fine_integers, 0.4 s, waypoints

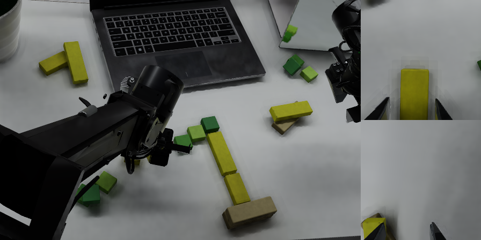R 440 -259 88, 6 -25 -97, -97 -24 1, 42. L 380 124 28, 41 -8 -91, -18 -98 0, 42. Camera -8 200 708, 54 -19 -82, -7 -98 19
44046,-25885,8845,23335,-18198,3054,4162,37995,12366,2849,30159,-2770,6577,4181

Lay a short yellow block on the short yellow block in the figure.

44035,-25885,8818,23335,-18194,3046,4180,38414,12087,1458,30055,-2962,6600,4276
